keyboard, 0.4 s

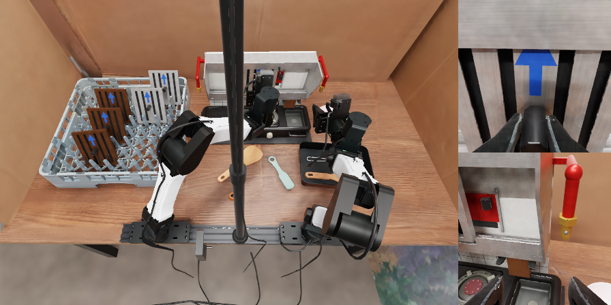R 308 637 566, -18 15 97, 98 1 18, 42. L 107 632 673, 1 10 99, 100 0 -1, 16. Camera 880, 0 86 52, 100 1 0

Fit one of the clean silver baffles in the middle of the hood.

L> d1 f6 w1 k1 j1 x16
